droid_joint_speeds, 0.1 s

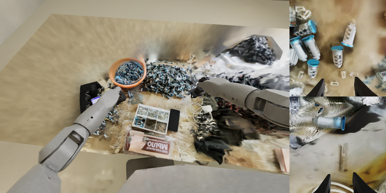R joints -51 -43 93 50 -83 -48 2, 593 -409 50, 3 1 -100, 20 -98 0, 27. L joints 30 27 -53 -61 106 30 -53, 614 205 53, 18 3 -98, 41 -91 5, 36. Torso joints -103. Base. Head -6 62. Camera 166 52 931, 47 -5 -88, -11 -99 0

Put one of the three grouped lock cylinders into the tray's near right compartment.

[0.00, 0.00, 0.04, 0.00, 0.00, 0.00, 0.00, 0.71, 0.00, 0.00, 0.00, 0.00, 0.00, 0.00, 0.00, 0.60, 0.000, 0.000, 0.000, 0.00, 0.00, 0.00]
